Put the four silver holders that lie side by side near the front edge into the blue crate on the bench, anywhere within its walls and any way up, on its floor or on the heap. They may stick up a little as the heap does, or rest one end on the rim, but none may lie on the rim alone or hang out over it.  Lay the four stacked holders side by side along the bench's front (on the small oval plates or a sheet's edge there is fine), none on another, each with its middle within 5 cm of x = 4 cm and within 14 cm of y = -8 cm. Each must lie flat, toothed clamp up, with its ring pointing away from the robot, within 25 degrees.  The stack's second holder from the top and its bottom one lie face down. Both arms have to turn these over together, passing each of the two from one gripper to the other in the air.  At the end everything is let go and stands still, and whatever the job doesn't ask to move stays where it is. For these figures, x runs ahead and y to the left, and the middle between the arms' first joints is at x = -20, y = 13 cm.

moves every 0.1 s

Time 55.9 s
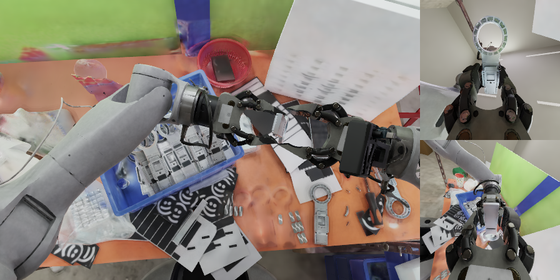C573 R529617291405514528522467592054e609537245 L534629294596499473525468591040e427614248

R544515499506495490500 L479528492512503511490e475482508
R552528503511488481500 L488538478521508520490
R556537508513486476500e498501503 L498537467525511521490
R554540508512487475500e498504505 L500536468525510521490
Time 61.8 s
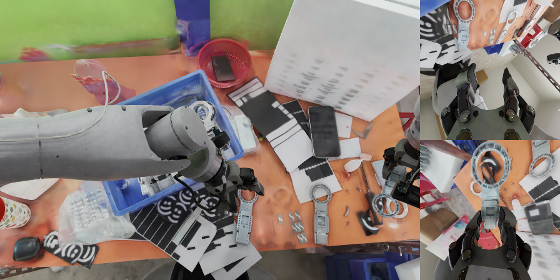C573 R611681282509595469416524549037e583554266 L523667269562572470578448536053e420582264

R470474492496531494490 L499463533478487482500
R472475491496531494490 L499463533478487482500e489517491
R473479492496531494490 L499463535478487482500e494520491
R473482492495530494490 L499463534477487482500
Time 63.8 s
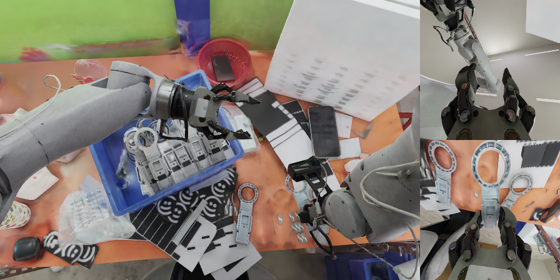C573 R561694262491599505596507528037e559553268 L523631299597499475523466591053e419596259

R489540485506530495490
R491541488505530496490
R495529492502518498490
R497518494499505500490
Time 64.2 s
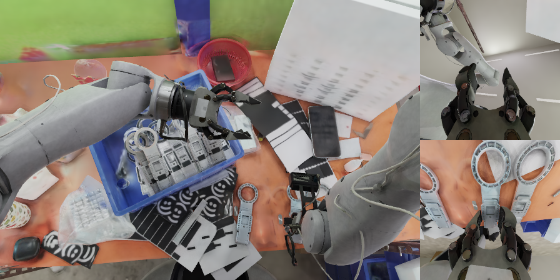C573 R558709257501599514600500491037e564570270 L523631299597499475523466591053e419596259

R500509500
R501506500
R501503500
hold
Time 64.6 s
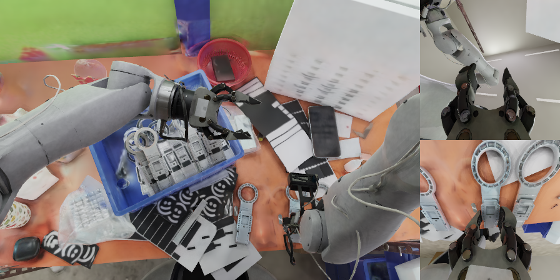C573 R558711258501599513600500491037e564572270 L523631299597499475523466591053e419596259

hold
hold
R501500500500500500518
R501500500500500500518
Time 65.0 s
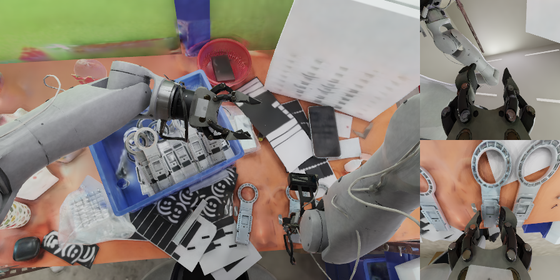C573 R558711258501599513600500491045e564571270 L523631299597499475523466591053e419596259

R501491499500500500515
R500483498
R509464504503491501500
R517450510505483502500
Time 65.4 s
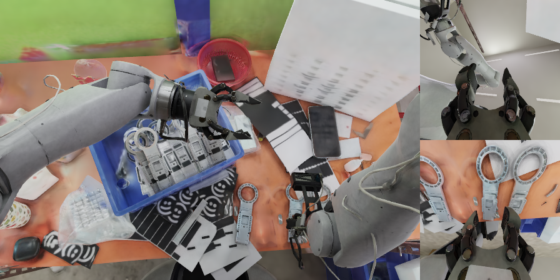C573 R560702257498599515600502500054e565563269 L523631299597499475523466591053e419596259

R531447517506479501500
R538451521507478501500e513451489
R550464523503486499500e521462489
R556476524498496499500
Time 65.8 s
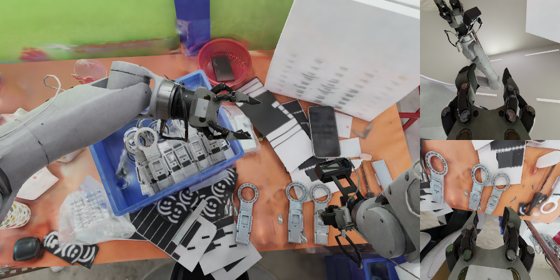C573 R575686264492598517597504526054e569547266 L523631299597499475523466591053e419596259

R560487528496500498500
R561492530496501497500
R560495530496501497500
R560495530496500497500e529504496
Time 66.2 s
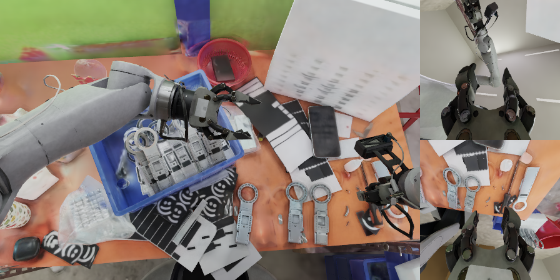C573 R599683274495599509597503526054e577545265 L523631299597499475523466591053e419596259

R557501533494499496500e529513498
R552507537493500497500
R537526539493499497500
R525542535493499496500
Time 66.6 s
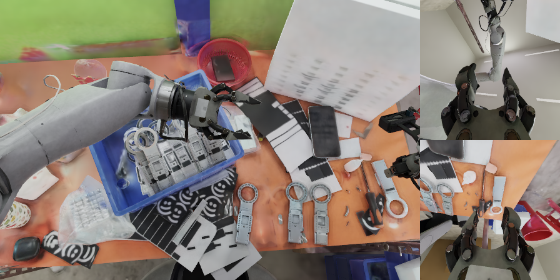C573 R617688288500600498596501526054e585556265 L523631299597499475523466591053e419596259

R512548524493499498500
R511545518495499498500
R508535508497500499500e512542494
R502526502e510528494
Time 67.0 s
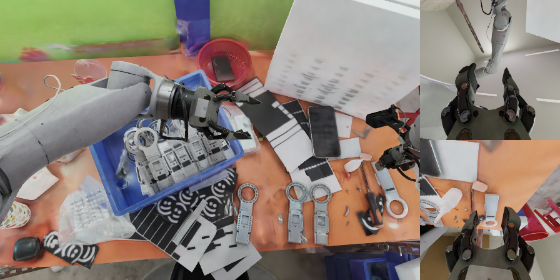C573 R621704294503600491596500527054e589576265 L523631299597499475523466591053e419596259

R500513500
R499505500
hold
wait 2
R500502503
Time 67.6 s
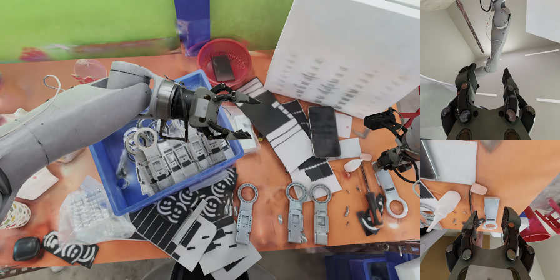C573 R621706294502600491596500527054e590579264 L523631299597499475523466591053e419596259

R501504505500502500500
R500504504
R500505503500502500500
R500505504
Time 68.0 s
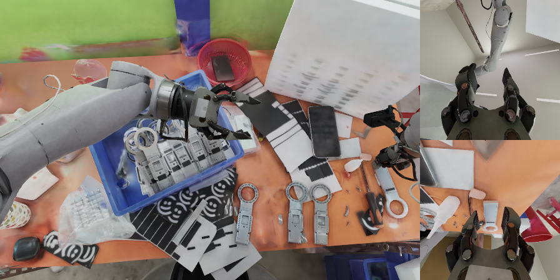C573 R621707296502600491597500525054e590581264 L523631299597499475523466591053e419596259

R501505503500501500500
R500506501
R500507499
R499506499
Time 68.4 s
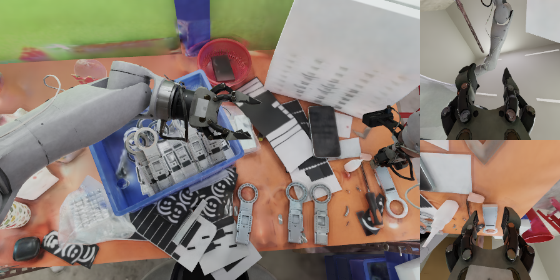C573 R621710297502600491597500524054e590584263 L523631299597499475523466591053e419596259

R500506499
R500506500
R500506499
R499503499
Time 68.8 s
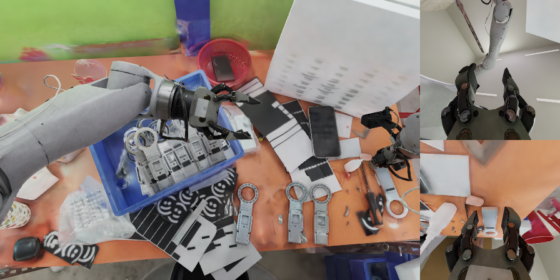C573 R621712297502600491597500524054e590587262 L523631299597499475523466591053e419596259

hold
hold
hold
R499500500500500500466
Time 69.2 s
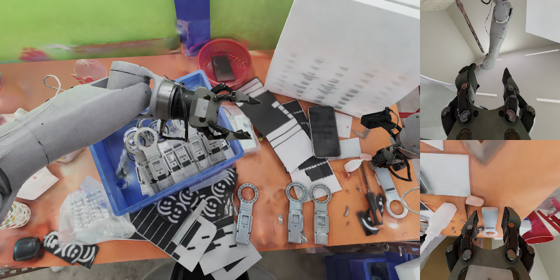C573 R621712296502600491597500524049e590587262 L523631299597499475523466591053e419596259

R499499500500500500466
R499499501500500500477
R500499501500500500488
R500490500500500500488
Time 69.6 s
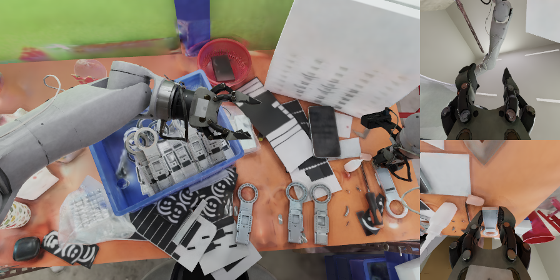C573 R621711296502600491597500523033e590585263 L523631299597499475523466591053e419596259

R500481500500500500488
R497460490504494502490
R493445479508488505490
R486436470508487507490e506415494
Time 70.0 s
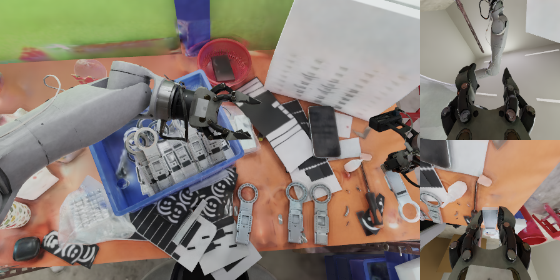C573 R619696291498600498593502536033e590565264 L523631299597499475523466591053e419596259

R481436472507487506490e507421485
R467440480509487508490
R459442488511485509490
R452447495513484511490
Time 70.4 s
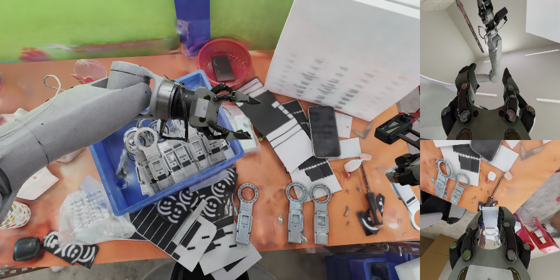C573 R605673283486598510583506556033e590539257 L523631299597499475523466591053e419596259

R449450500514485511490e504452470
R448452502517485512490e511459465
R445451506520485515490
R447451505521485516490
